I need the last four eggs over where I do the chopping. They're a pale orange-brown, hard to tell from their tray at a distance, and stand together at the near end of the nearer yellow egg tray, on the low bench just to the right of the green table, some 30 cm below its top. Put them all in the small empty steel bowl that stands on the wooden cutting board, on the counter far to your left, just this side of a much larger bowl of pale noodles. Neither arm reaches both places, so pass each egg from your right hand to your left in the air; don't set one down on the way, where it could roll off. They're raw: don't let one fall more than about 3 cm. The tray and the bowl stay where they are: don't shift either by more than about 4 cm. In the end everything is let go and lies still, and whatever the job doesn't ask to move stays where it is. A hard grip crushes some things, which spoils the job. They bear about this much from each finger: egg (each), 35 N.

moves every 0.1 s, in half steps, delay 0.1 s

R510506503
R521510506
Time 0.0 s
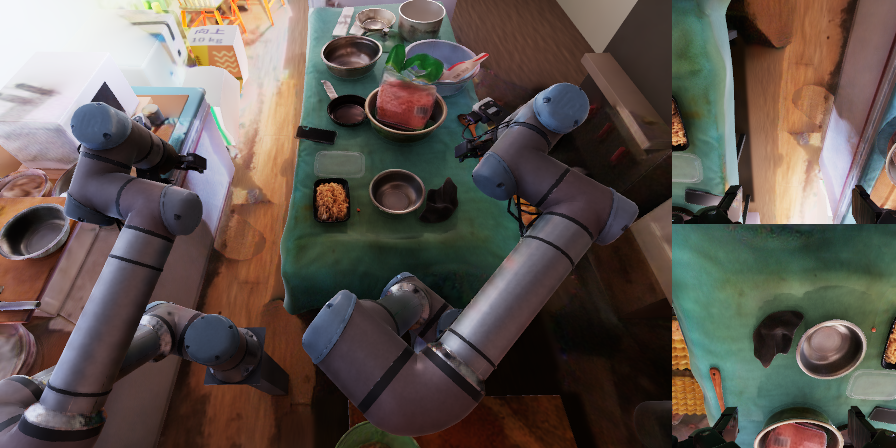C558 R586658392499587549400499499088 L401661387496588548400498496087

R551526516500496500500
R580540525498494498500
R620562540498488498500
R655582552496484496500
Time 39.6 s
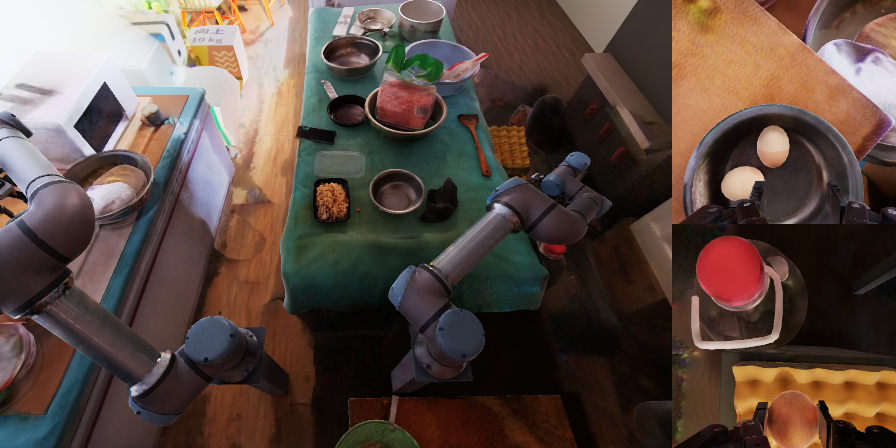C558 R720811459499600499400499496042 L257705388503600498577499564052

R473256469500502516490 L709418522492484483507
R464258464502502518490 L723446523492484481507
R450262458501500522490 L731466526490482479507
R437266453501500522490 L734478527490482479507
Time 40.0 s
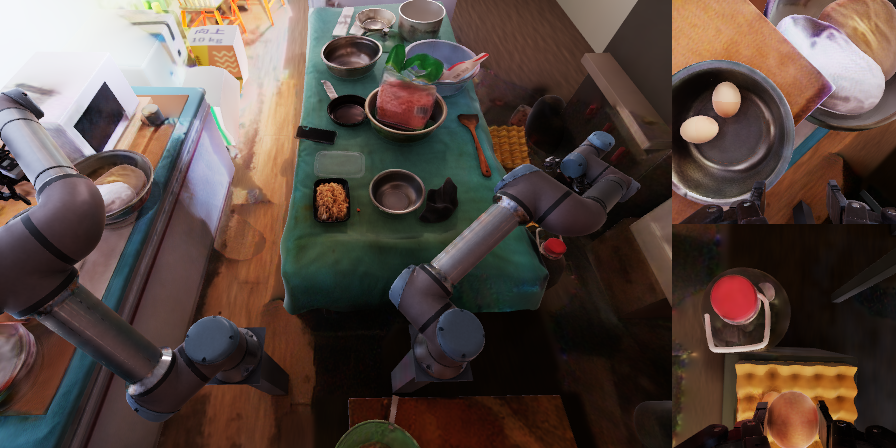C558 R717783456492600499400492496042 L281694391510599496573496569054

R417276448501500524490 L736486529489480477500
R400282444501500526490 L736490529489478475500
R378296442499500526490 L736494531487478474500
R360308442499502528490 L736494531487476472500
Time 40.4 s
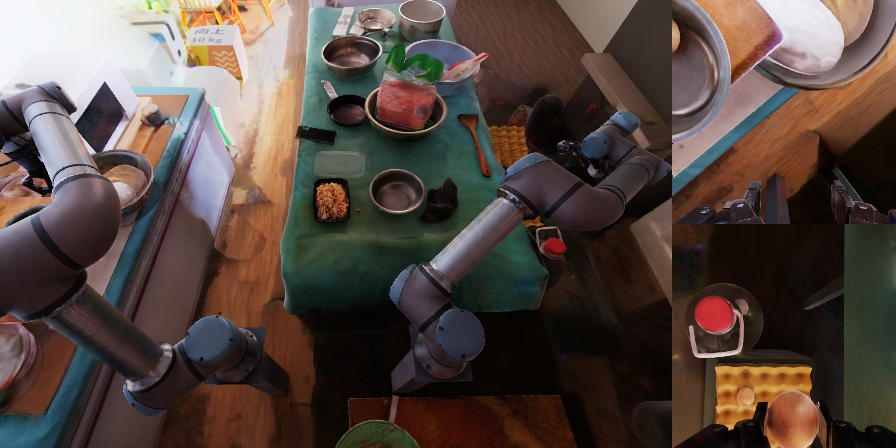C558 R706754449480598499402480496042 L313692395521597492565492575059

R341326444499502528490 L736496533487476472500
R325340446501502530490 L736496533485476472500
R308358450501500530490 L736496533485476470500
R298372451500500532490 L736496533485476470500
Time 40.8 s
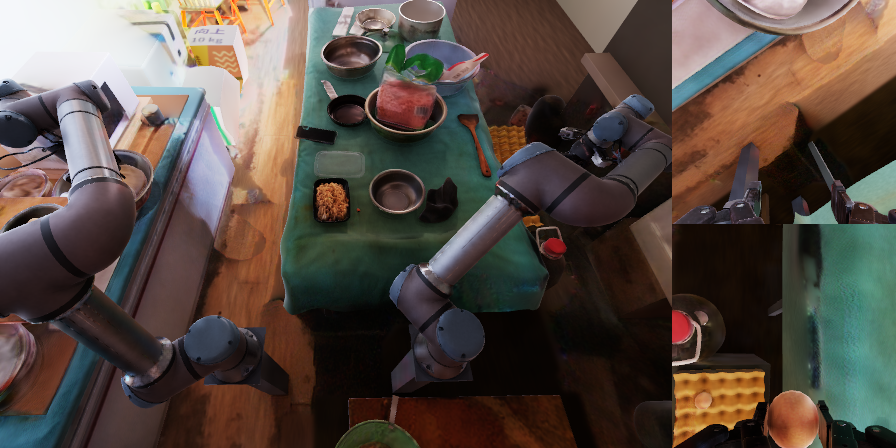C558 R687734443468595498405468497042 L341691400533594490556489582059

R290388454500500532490 L736496533485474470500
R281398457500500532490 L736496533485474470500
R277410460500502532490 L738496533485474470500
R273418462500502534490 L736496533485474470500
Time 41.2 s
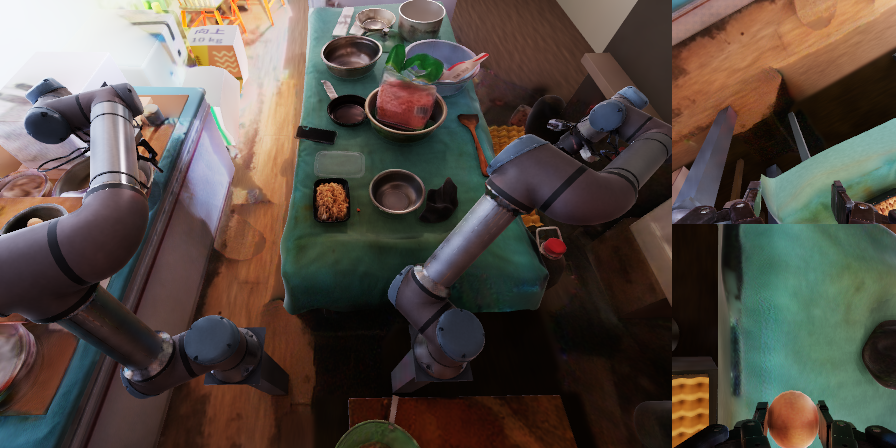C558 R665723438457590498410457497042 L365691404544589488547488587059

R269428464500502534490 L736498531485474470500
R267436463500502534490 L736498531486474468500
R266444465500500532490 L736500529486474468500
R264448467500500532490 L736500529485474470500
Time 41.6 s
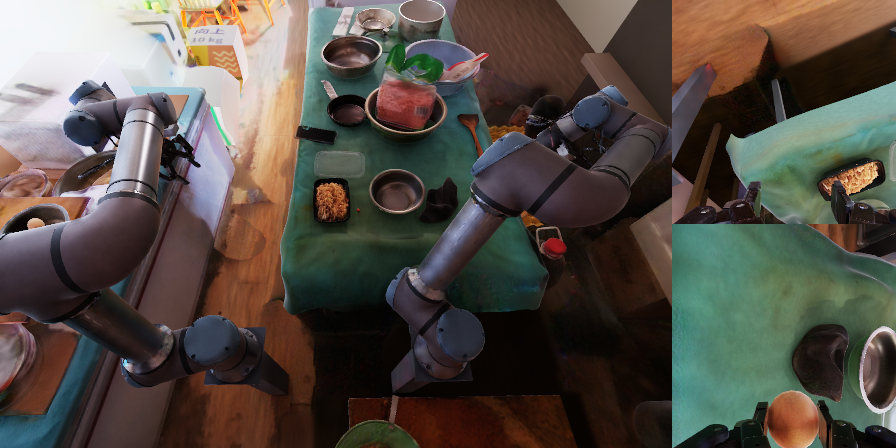C558 R637714433445583498417445498042 L394691408556582489536488593059

R264454469500500532490 L736500527485476470500
R264458469500500532490 L736502527485476470500
R262462469498502532490 L737502525487478470500
R262466471499502530490 L737502525487478472500
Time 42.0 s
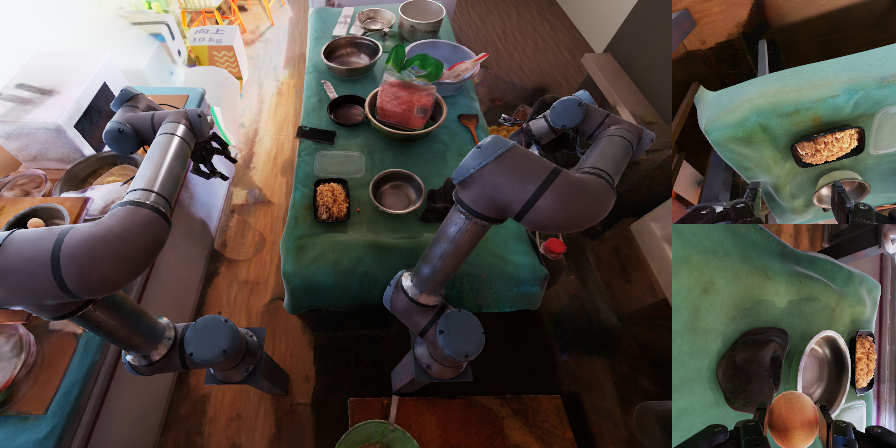C558 R609709430434575498425434498042 L422692413567574491524490597059

R262468471499502530490 L735504523487478472500
R262472471501502528490 L735504521487478474500
R262474471501500526490 L735506519489480475500
R262478473501500526490 L736508517489480475500
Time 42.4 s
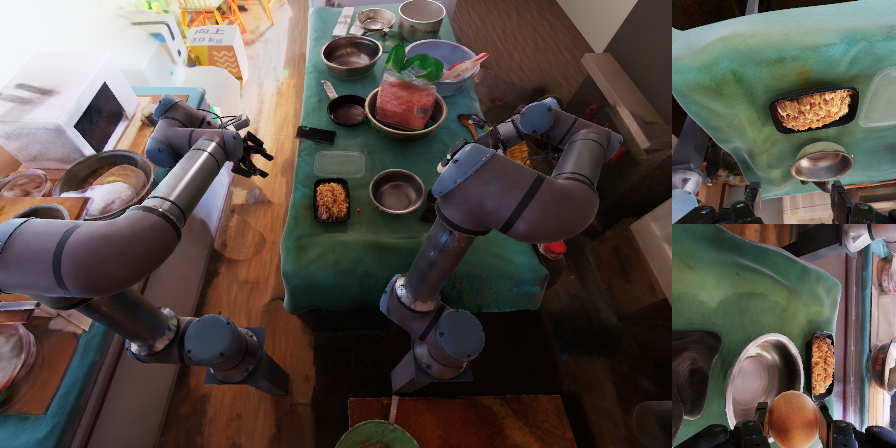C558 R580705427425566498434425499042 L450692416576565494514493599059

R262480473501500524490 L736512513489482477500
R262482473499500524490 L736514511489482477500
R271484474500500520490 L727516508490484481500
R281486475500500518490 L717516507492486481500
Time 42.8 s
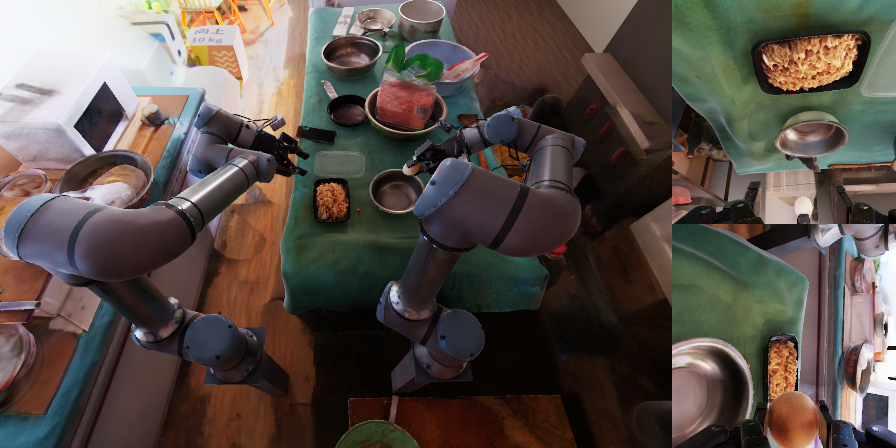C558 R552703424418558498442418499042 L478693419582557498505496600059

R309488478500500516490 L689516503494488485500
R335490481501500512490 L663516502493492487500
R375490484501500510490 L623512500495494491500
R407492487501502506490 L591510498497496494500
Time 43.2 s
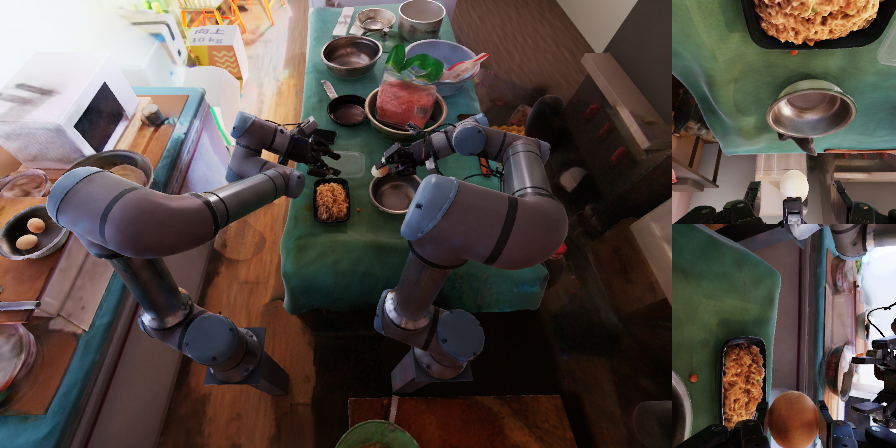C558 R526702421414552497448414500042 L504696420586552501499500600059

R441492491 L559506499
R464494496 L534504500
R482494498 L518502500
R490496499 L508500501
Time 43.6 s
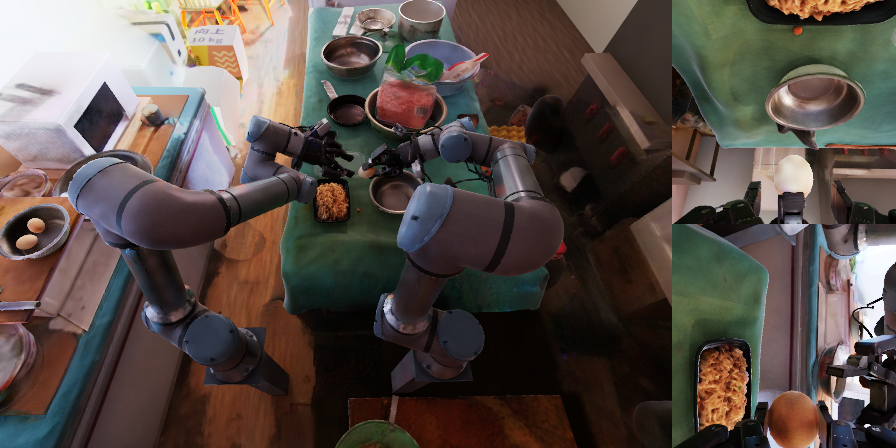C558 R519702420414550498450414500042 L511696420587550501498500600059

R496496500
R498496500
R500496500
hold
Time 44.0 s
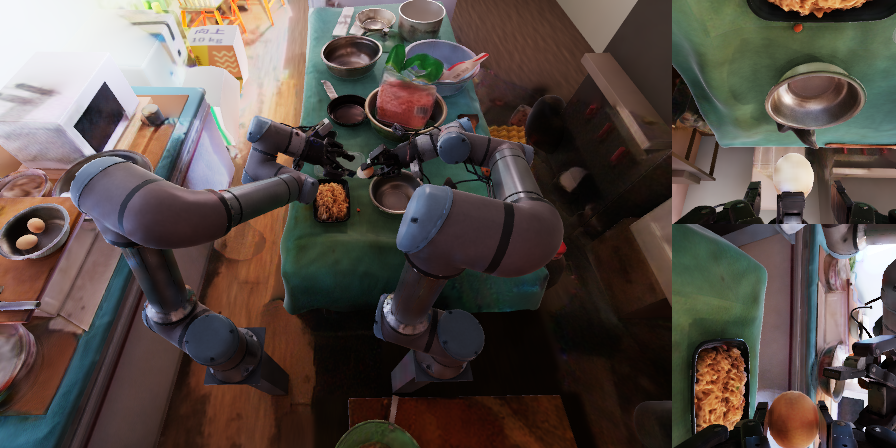C558 R518702420414550498450413500042 L511696420587550501498500600059

hold
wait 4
L508504499
L516508500
L534518498
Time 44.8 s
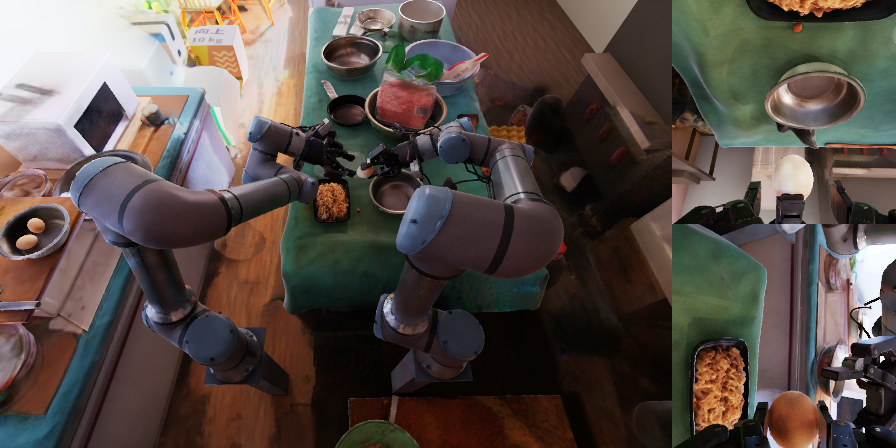C558 R518701420414550499450413499042 L512696420587550502498500600059

L548528499
L554530500
L554530500
L544524499
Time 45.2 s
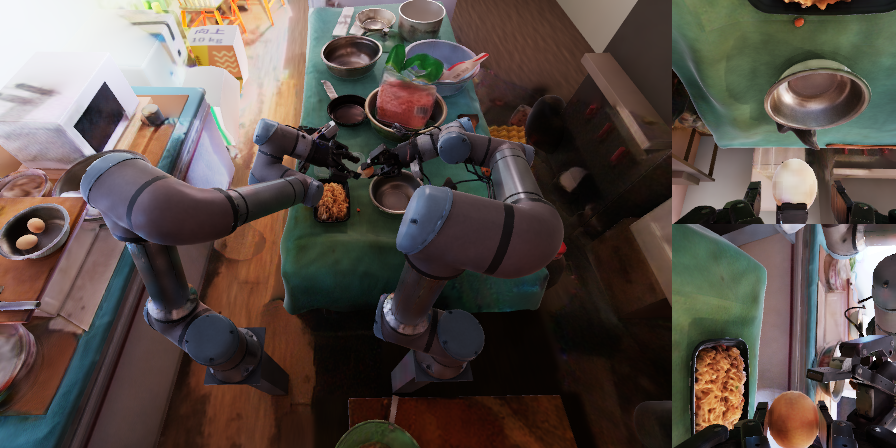C558 R518701420414550499450414499042 L517699420587550502498500600059

L534518500
L522512501
L514508500
L508504501500500500465
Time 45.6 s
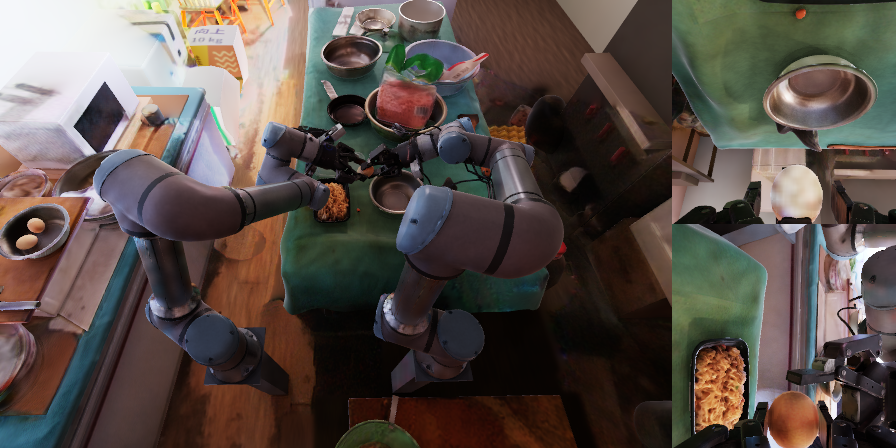C558 R518701420414550499450414499042 L521701420587550502498500600059

L502502500500500500465
L500500500500500500465
hold
L500500500500500500475
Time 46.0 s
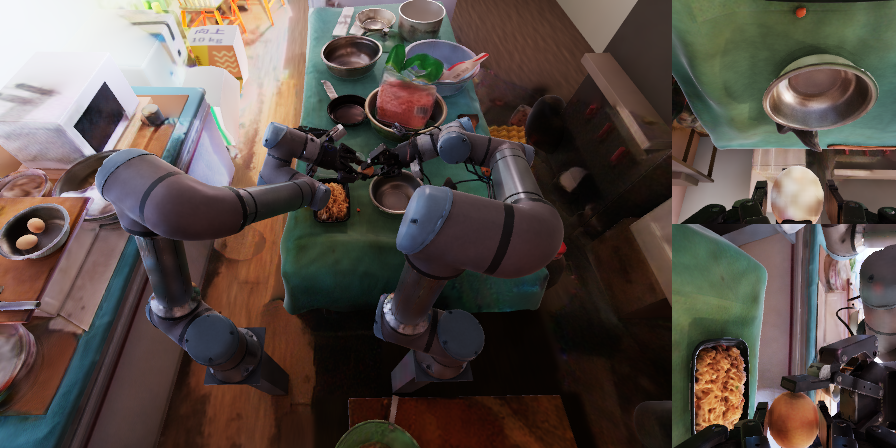C558 R518701420414550499450414499042 L521702420587550502498500600043

L500500500500500500482
L500500500500500500482
R500500500500500500514 L500500500500500500482
R500500500500500500514
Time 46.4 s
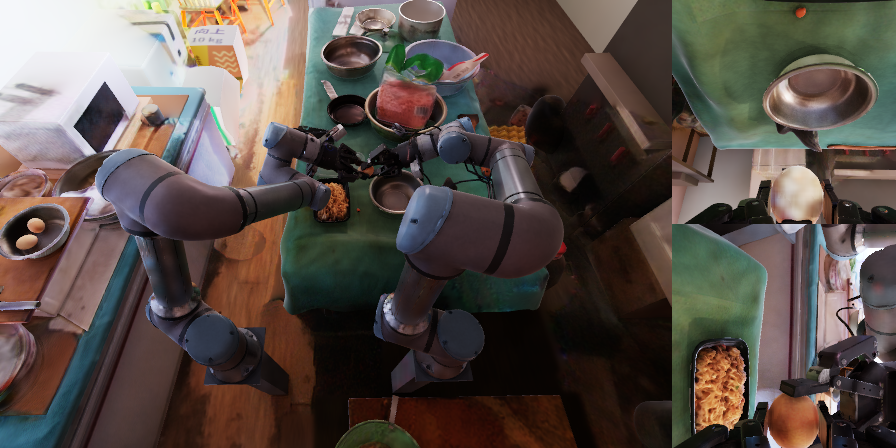C558 R518701420414550499450414499042 L521702420587550502498500600043

R510494501500500500514 L490500499
R520488502500500500514 L480498500
R552476502500500500514 L450498498
R580466503 L420494495
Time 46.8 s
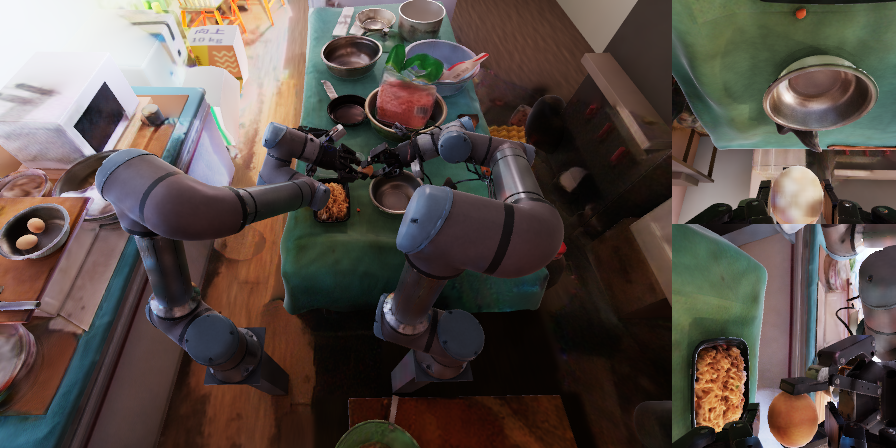C558 R519701420414550499450414499056 L520702420586550501498500600043

R628458507500500496500 L378492492498498504490
R668452509503500492500 L343490486497494508490
R700458515504500486500 L317490483495492511490
R719464517504500482500 L301490477494488513490
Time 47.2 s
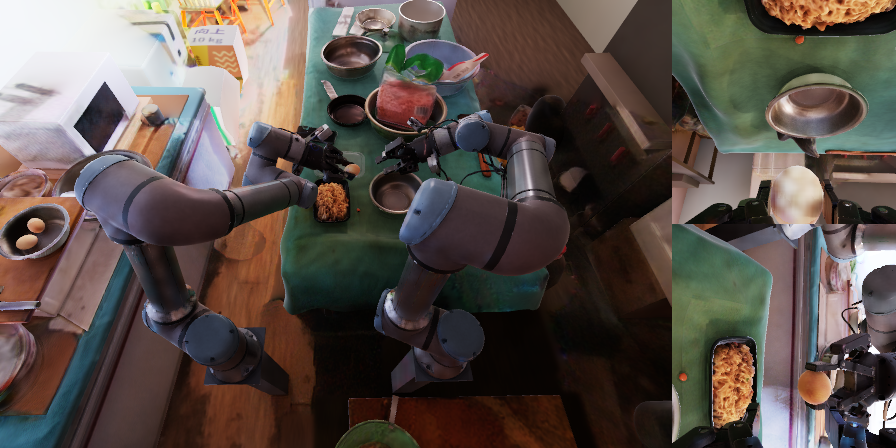C558 R533696421414551499449414499056 L508701419586551502497501600043

R729476518504500478500 L294490474492488517490
R735486521505502476500 L288490472492486519490
R739496521505502474500 L288490470492484521490
R739504523505502472500 L286490468491484523490
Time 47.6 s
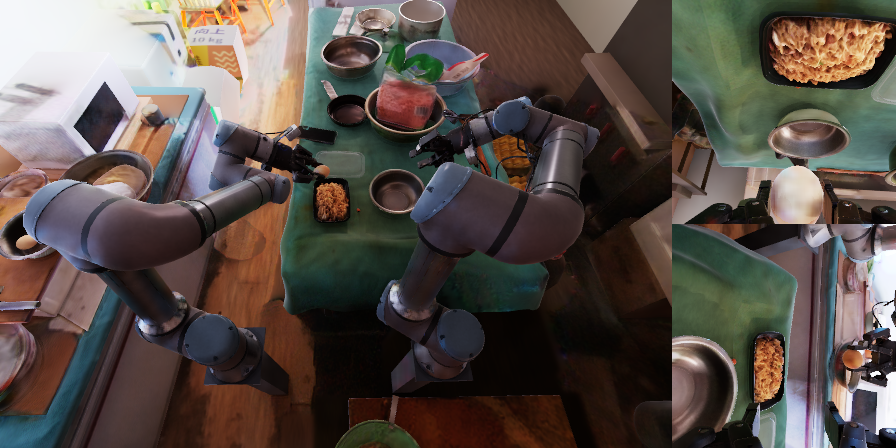C558 R559693424419558500442419498056 L483700417582557504492503600043

R741512525505502470500 L287492466489482523490
R740516527506502468500 L287492464489482525490
R740522527506502466500 L285492463489480527490
R740526529508504467500 L287490464489480527490
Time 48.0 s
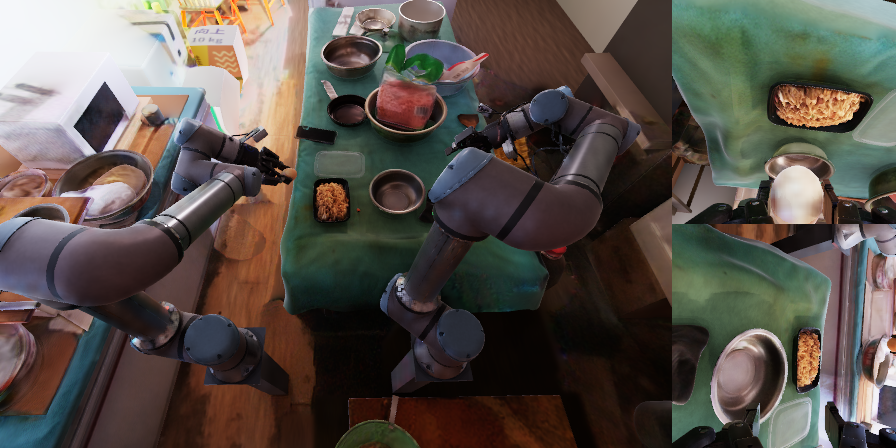C558 R588694427426568502432427496056 L458699414576565508484507599043

R740530531508504465500 L287490464489480529490
R740532531508504465500 L287490464487480529490
R740536533508504463500 L285490461486478531490
R740538533508504463500 L285490461486478531490
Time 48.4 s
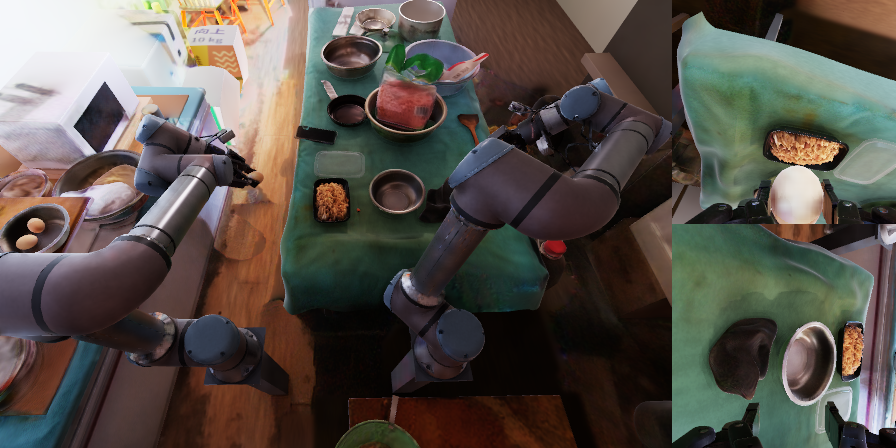C558 R620698432438579506421439495056 L429698409565575510474509596043

R738544535506502462500 L285490461486478531490
R737548537506502462500 L285490461486478531490
R735556539506502462500 L285492461486478531490
R733564543509504461500 L285492463486478533490
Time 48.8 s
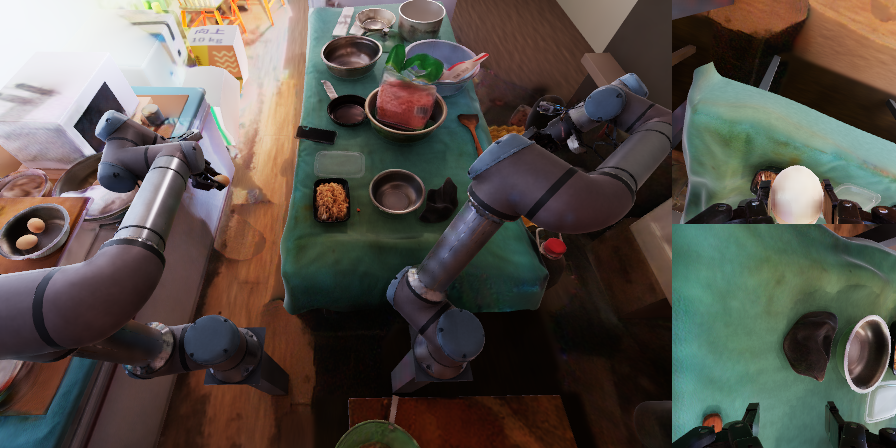C558 R648704436451587509413452494056 L403697405554583512464511593043

R726576544508504463500 L285494463486478533490
R722586547508504463500 L285494463486476533490
R714602551508504463500 L285496463486476533490
R705614554506502464500 L285496465486476531490
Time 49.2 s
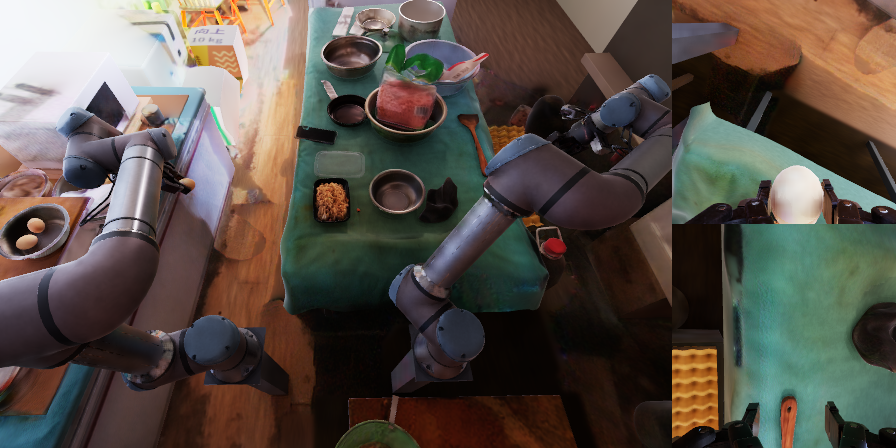C558 R675713442466593513406466494056 L378697401541590511454510588043

R689634558506502464500 L285496465486478531490
R676650560506502466500 L285498465486478531490
R656670562506502468500 L285498465487480529490
R640684562507504471500 L284498467487480529490
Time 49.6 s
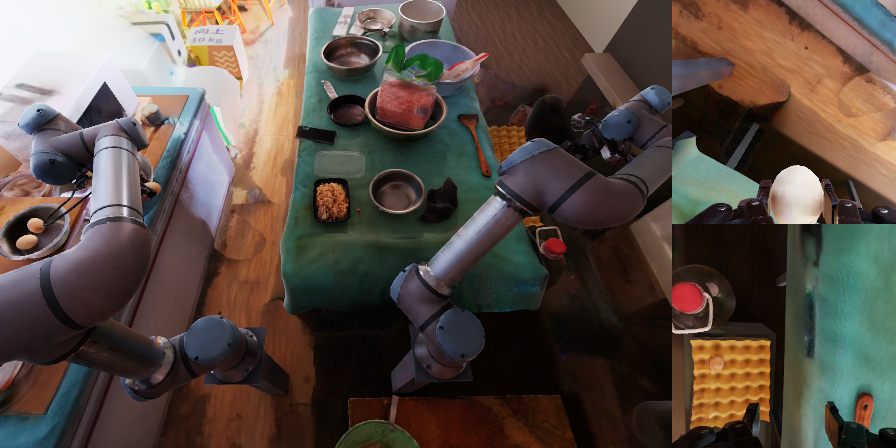C558 R698729449480597516402480494056 L352696397528595509444508583043

R618698560507504473500 L284498467487480527490
R600708560507502473500 L282500469487480527490
R582716556505502474500 L282500469487482525490
R566722554505502476500 L282502471489482525490
